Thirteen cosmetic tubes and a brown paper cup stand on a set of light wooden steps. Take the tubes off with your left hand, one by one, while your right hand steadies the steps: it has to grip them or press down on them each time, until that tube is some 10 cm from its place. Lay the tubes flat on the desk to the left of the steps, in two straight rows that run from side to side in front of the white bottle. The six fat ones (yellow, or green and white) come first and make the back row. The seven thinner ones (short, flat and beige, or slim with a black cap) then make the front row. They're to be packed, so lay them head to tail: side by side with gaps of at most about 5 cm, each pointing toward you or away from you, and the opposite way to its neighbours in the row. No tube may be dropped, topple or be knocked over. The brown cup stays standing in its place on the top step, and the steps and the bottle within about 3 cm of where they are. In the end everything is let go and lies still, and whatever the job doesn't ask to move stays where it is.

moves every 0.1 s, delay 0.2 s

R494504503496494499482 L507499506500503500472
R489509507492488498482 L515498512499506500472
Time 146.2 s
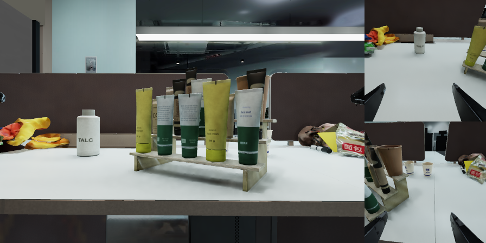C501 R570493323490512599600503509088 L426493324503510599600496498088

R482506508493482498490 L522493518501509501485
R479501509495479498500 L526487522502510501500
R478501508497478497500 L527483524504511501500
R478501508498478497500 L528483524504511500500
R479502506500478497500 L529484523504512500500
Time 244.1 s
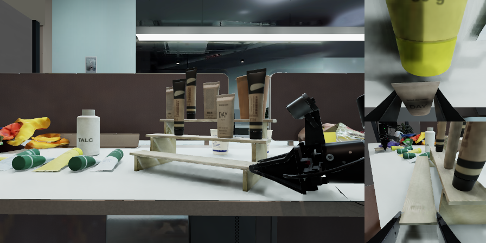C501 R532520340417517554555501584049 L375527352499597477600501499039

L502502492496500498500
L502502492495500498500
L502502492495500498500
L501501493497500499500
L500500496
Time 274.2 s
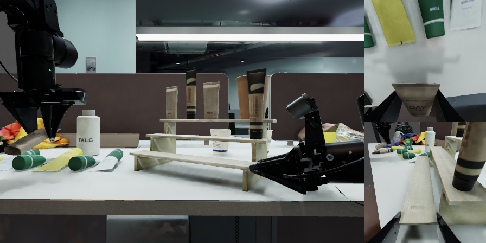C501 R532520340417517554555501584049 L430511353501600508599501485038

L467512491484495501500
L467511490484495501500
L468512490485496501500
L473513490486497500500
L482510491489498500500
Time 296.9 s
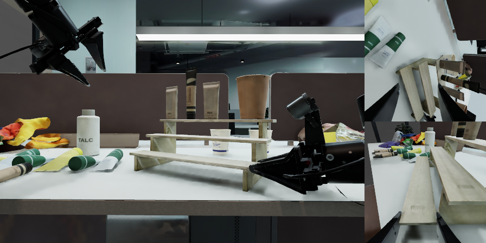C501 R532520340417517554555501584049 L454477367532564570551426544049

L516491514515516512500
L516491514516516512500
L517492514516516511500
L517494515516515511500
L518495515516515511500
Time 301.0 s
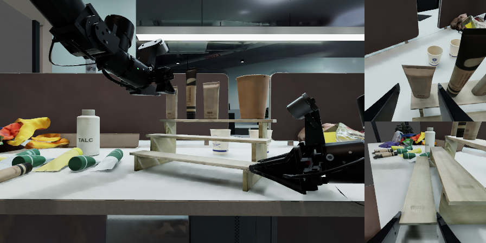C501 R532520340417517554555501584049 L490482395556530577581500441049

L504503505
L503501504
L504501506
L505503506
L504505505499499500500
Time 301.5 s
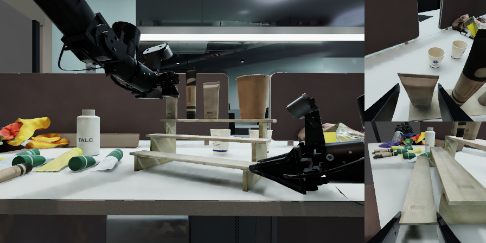C501 R532520340417517554555501584049 L493484399556529578581500441049

L502505502499499500494
L501503501499500500494
L500501500499500500488
L500501500499500500488
L500502500499500500488
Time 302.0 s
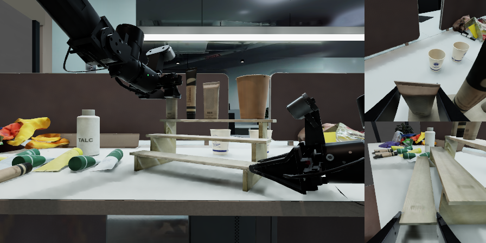C501 R532520340417517554555501584049 L494484401556528578581500442043

L500502500499500500488
L500502500499500500488
L500502500499500500488
L500502500499500500494
L496494495499500501494
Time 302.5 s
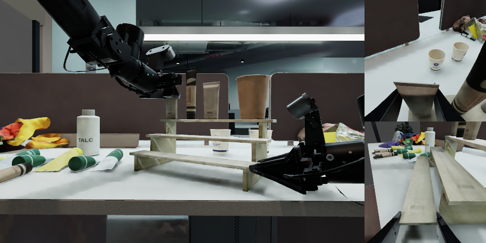C501 R532520340417517554555501584049 L494484401556528578581500442038

L492488490499500501494
L482485483494497504504
L475482480491495507500
L471492479488493509500
L471505479485492510500
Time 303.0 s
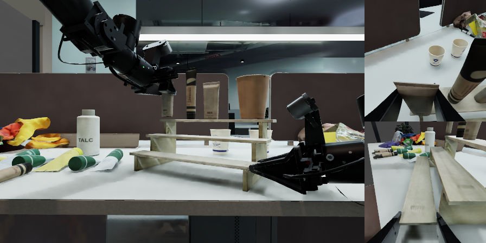C501 R532520340417517554555501584049 L490481396553535577583499444038

L471514479483492511500
L471515479483492511500
L471515479484492510500
L472516479484492509500
L472517479483492508500
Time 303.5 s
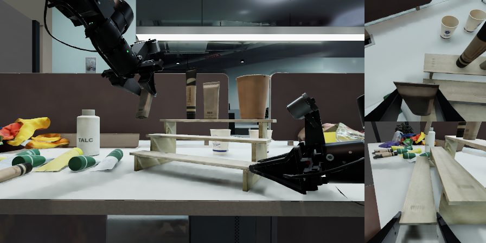C501 R532520340417517554555501584049 L477485386536562569589499454038

L472517479483492508500
L472518479482492508500
L473519478482492508500
L472522477481492507500
L473522477481492507500
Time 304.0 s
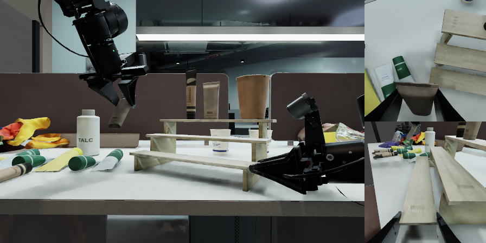C501 R532520340417517554555501584049 L467493377522581554593499464038

L473521478481491506500
L473521477480492506500
L473521476480492505500
L473521475480492505500
L473520475480492504500
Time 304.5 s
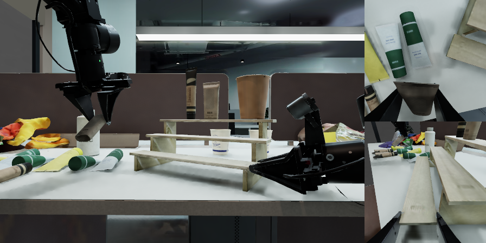C501 R532520340417517554555501584049 L453504367507596526597499478038

L474519475479492504500
L475519474479492503500
L475519473479493502500
L476520475481494501500
L479518479483495501500
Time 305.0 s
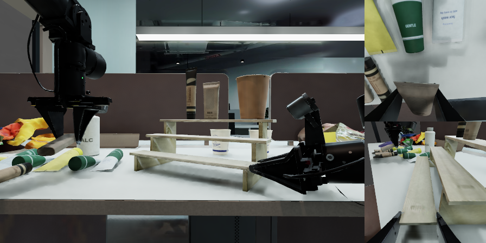C501 R532520340417517554555501584049 L441513357499600496600500491038

L486513483487496501500
L490512488492498500500
L492511491495499500500
L493512492495500500500
L494511493496500500500
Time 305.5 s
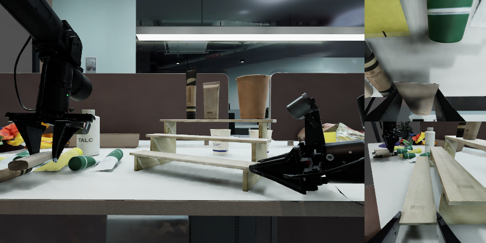C501 R532520340417517554555501584049 L434520352499598478600500498038

L495508493496500500500
L495507494
L496507494
L496507495
L496507495
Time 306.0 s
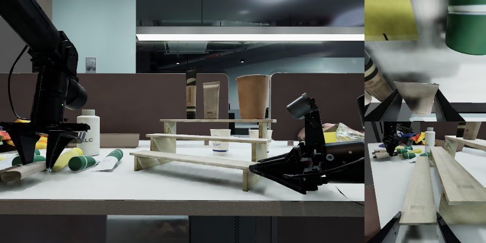C501 R532520340417517554555501584049 L431526351500597475600500500038

L497506495
L498503494
L499501494
L499500494
L499500495
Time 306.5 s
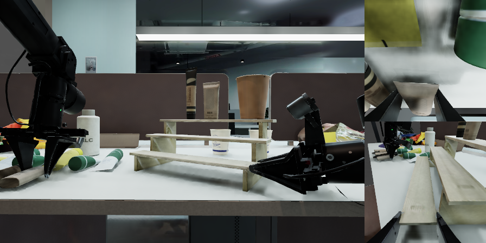C501 R532520340417517554555501584049 L430528351500597475600500500038

L499500495
L499499495
L499500496
L499500498
hold
hold
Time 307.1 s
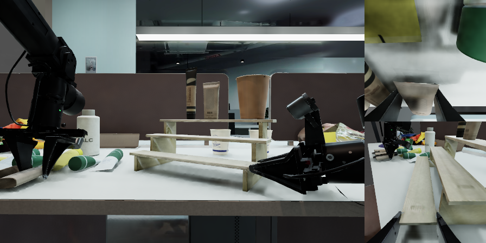C501 R532520340417517554555501584049 L430528349500596473600500500038

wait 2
L500499500501500500514
L500499500501500500511
L500499500501500500506
L500498502
L502489502
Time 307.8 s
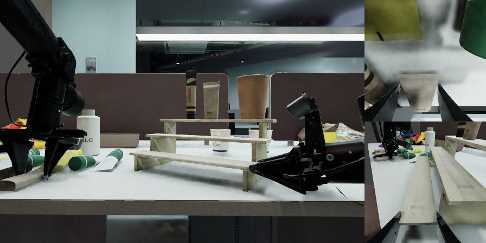C501 R532520340417517554555501584049 L430528349500596473600500500049

L503481501
L509472502503502500500
L514468503506504500500
L521470507511506499500
L524474511514507499500
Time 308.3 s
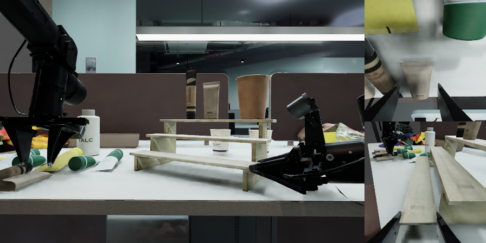C501 R532520340417517554555501584049 L431522350500597475600500499049

L526477514516507499500
L527478514517508498500
L526477515518508498500
L526477516518508497500
L526477517517508497500
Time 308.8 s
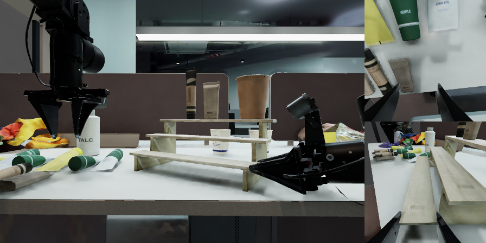C501 R532520340417517554555501584049 L444508355501600499599499485049

L527477517517508497500
L527476516518508496494
L527475516518508495494
L527475517518508494500
L528475518518509494500
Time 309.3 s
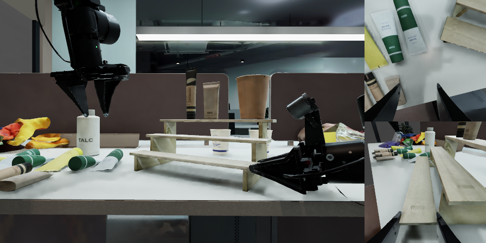C501 R532520340417517554555501584049 L456497361508596525596499472045

L529474518518509494500
L530474517518509493500
L531473516517509492500
L531472517517509491500
L531472517517509490500
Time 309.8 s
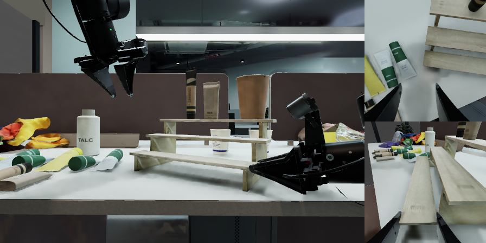C501 R532520340417517554555501584049 L468486367521586547591500459044

L531473517518509490500
L533473517518509489500
L534474517518510489500
L523481512513507492500
L522485510511506492500
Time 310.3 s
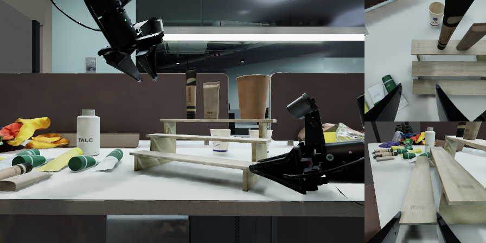C501 R532520340417517554555501584049 L482476374539568562585499447044

L523488510511506492500
L525488510512506492500
L518491508509505494500
L515495507507504495500
L514497507506503495500
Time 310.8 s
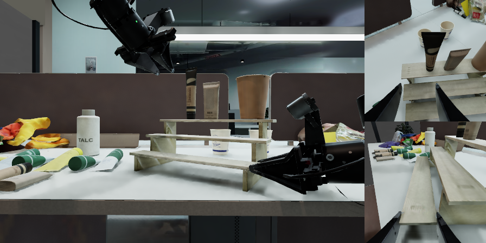C501 R532520340417517554555501584049 L491471378551553567580499440044

L514499506506503495500
L513498505506503495500
L512497505505503495500
L512497505505503496500
L512497505505503496500
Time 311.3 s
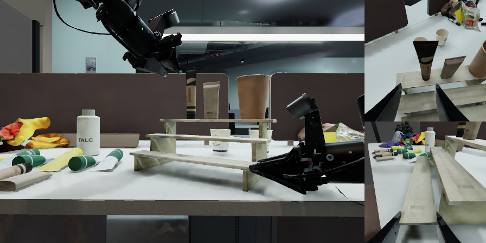C501 R532520340417517554555501584049 L495472380556546568577500437044

L510497504504503496500
L507497503503502497500
L505496502503501498500
L504497501
L503497501
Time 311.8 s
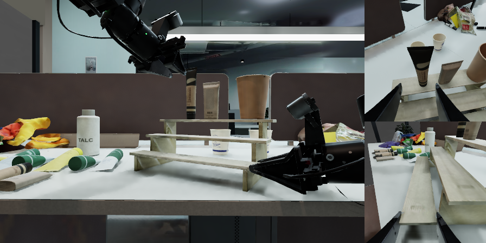C501 R532520340417517554555501584049 L498472381560542568576499434044

L503496502
L502496502
L502498501
L502499500
hold
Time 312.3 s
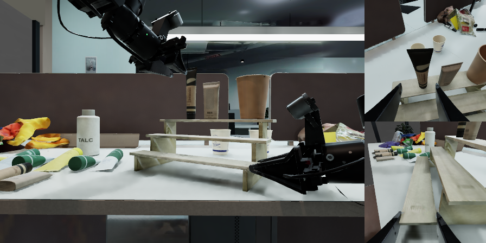C501 R532520340417517554555501584049 L498472381560541569575500434044

hold
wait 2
L505503506500499500500
L511507513500497500500
L514510516500497500500
L512508515501497499500
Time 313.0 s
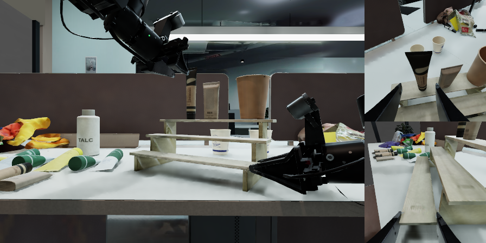C501 R532520340417517554555501584049 L500472383560540569575500434044

L506504511
L505502510
L505502510
L505503508
L504503507
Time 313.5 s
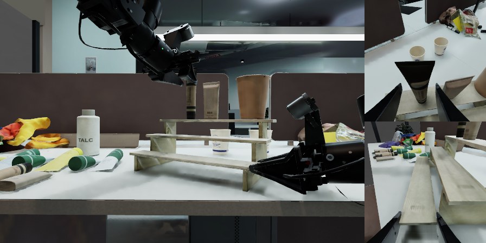C501 R532520340417517554555501584049 L505477388559539570577500436044

L502500505
L502499505
L503499506
L504500506
L501501504500499500494
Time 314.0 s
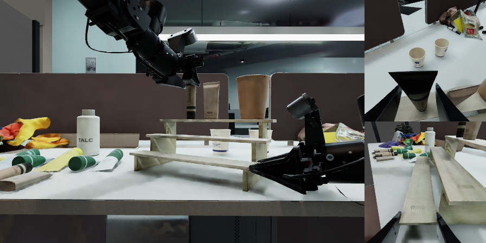C501 R532520340417517554555501584049 L507478391559539571577500436044

L499500501500499500494
L499499501500499500488
L499498501500499500488
L498498501500499500488
L498499500499499500494
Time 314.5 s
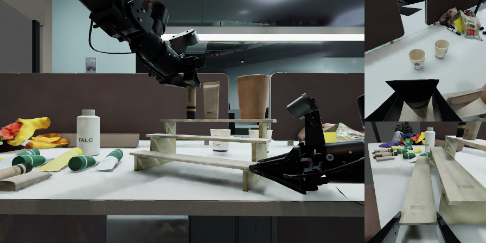C501 R532520340417517554555501584049 L508478392559538571577500436034

L499499500500499500494
L499499501500499500494
L499499501500499500504
L499499500
hold
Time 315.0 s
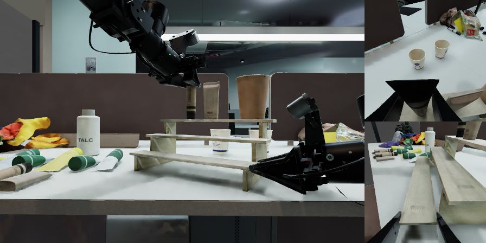C501 R532520340417517554555501584049 L508478392559539571577500436034

hold
L495492495500500501500
L491484491501500502500
L484482487505502509500
L479485486508504516500
L478496486508505521500
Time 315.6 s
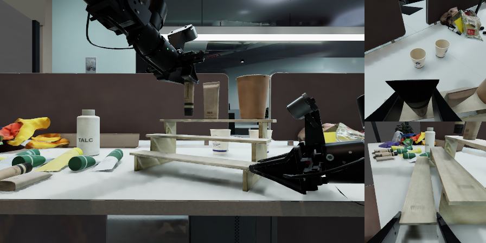C501 R532520340417517554555501584049 L506474390558540571577502436034

L480503487508505522500
L482509488507506522500
L482510489507506521500
L482511488507507521500
L482511488507507521500
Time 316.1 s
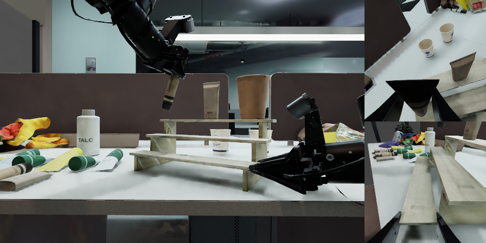C501 R532520340417517554555501584049 L498473384550548572567531432034

L483512488507507522500
L483512489506508522500
L484513488505509521500
L484514487505509521500
L483515488504509521500
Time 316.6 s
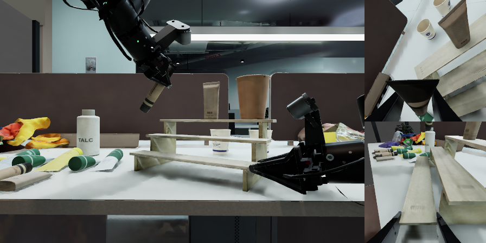C501 R532520340417517554555501584049 L490478378541556572544557430034

L484515488504510521500
L484515487503511521500
L483515487503511521500
L482515488502511521500
L483516488502511520500
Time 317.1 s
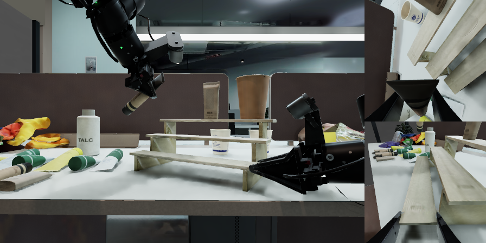C501 R532520340417517554555501584049 L483485372533564569512570429034

L483516487501512520500
L483516487501512520500
L482516487500513520500
L482516486500513520500
L482517486499514519500
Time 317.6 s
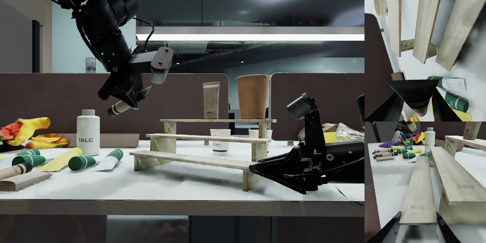C501 R532520340417517554555501584049 L476492366524572565477570432034

L483517486498514519500
L483517486498515519500
L483517485497515518500
L482517485497515518500
L482517485497516517500
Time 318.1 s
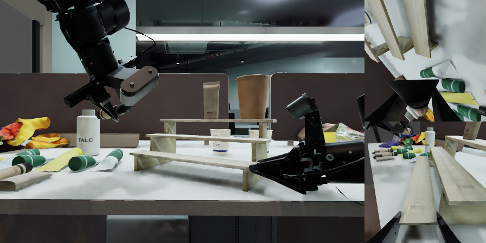C501 R532520340417517554555501584049 L468498360516579560445557440034

L482518485496517517500
L483518485495517517500
L483518484495517516500
L482518484495517516500
L482518484494518515500
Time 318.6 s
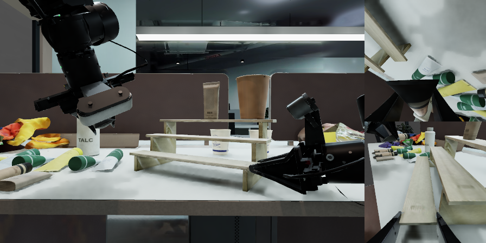C501 R532520340417517554555501584049 L461506354509585553419537455034

L482518484494518515500
L482518483493519514500
L482519483493519513500
L482521483492520512500
L483522483492519511500
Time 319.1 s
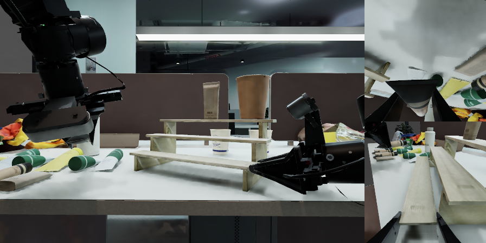C501 R532520340417517554555501584049 L453513348503590544404515477034

L488517487494513508500
L491516491496509505500
L492517493497506503500
L492517494497505502500
L494515495497504502500
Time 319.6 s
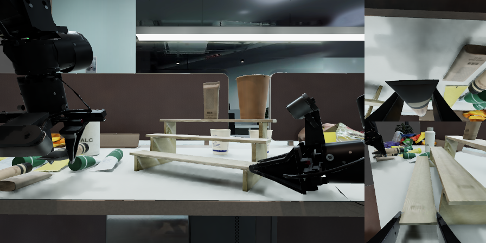C501 R532520340417517554555501584049 L447520344500593538400502496034

L496512495497503501500
L496512495497502501500
L496512496
L496512496
L496511496
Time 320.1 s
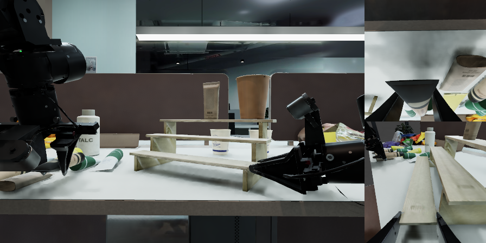C501 R532520340417517554555501584049 L444524343500593536400500500034

L497510496
L498507496
L499505495
L499505495
L499505495
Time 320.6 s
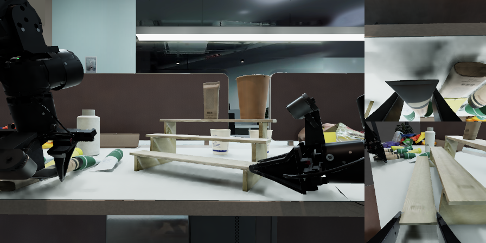C501 R532520340417517554555501584049 L443527343500593536400499500034

L499505495
L499504496
L500502498
L500501498
hold
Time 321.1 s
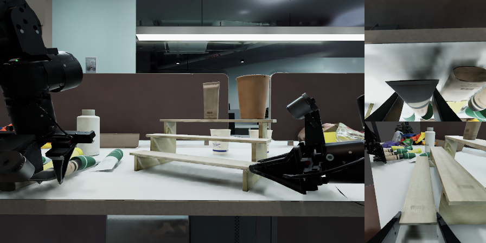C501 R532520340417517554555501584049 L443528342500594535400499501034

hold
hold
L500500500500500500514
L500500500501500500511
L500500500500500500506
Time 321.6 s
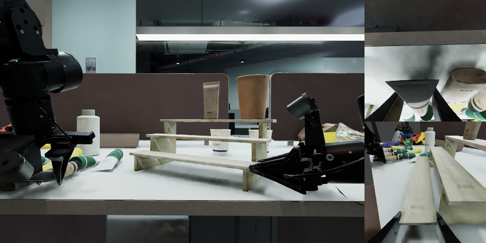C501 R532520340417517554555501584049 L443528342500594535400499501036

hold
L502490501
L503481501
L508474502502495497500
L511472503504490495500
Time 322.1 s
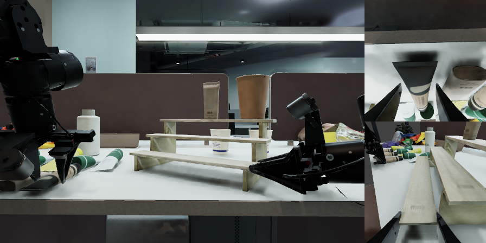C501 R532520340417517554555501584049 L444526342500594535400499501044

L514478505505485492506
L515484508505481491506
L516487509505480490500
L516487510506480489500
L515488510506481488500
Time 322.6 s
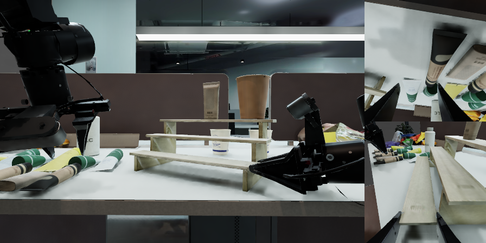C501 R532520340417517554555501584049 L451515345503591541402511484049

L516487511506481487500
L516486512507481486500
L517486512506481485500
L517485512506482485500
L517485512506482485500
